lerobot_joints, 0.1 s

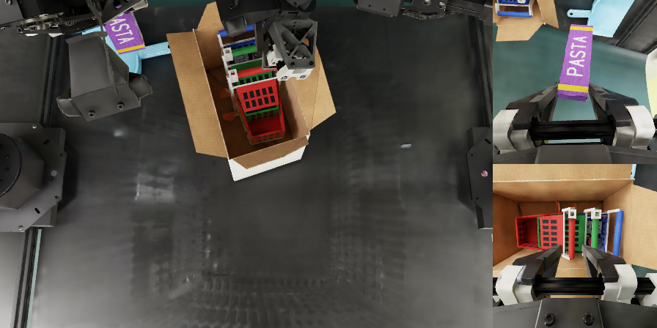R joints -26 17 -5 15 62 -44, 168 1 180, -8 36 -93, 97 24 1, 29. L joints 8 -13 2 34 98 86, 153 193 354, 55 6 -83, -26 96 -10, 41. Camera -165 8 802, 24 3 -97, 1 -100 -3
{"right_j1.pos": -25.6, "right_j2.pos": 16.5, "right_j3.pos": -4.8, "right_j4.pos": 15.4, "right_j5.pos": 62.0, "right_j6.pos": -44.4, "right_grip.pos": 43, "left_j1.pos": 8.1, "left_j2.pos": -12.6, "left_j3.pos": 1.7, "left_j4.pos": 33.8, "left_j5.pos": 97.6, "left_j6.pos": 86.2, "left_grip.pos": 60}

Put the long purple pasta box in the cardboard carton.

{"right_j1.pos": -25.5, "right_j2.pos": 16.8, "right_j3.pos": -4.7, "right_j4.pos": 15.4, "right_j5.pos": 61.8, "right_j6.pos": -44.5, "right_grip.pos": 45, "left_j1.pos": 8.1, "left_j2.pos": -12.6, "left_j3.pos": 1.7, "left_j4.pos": 33.8, "left_j5.pos": 97.6, "left_j6.pos": 86.2, "left_grip.pos": 44}
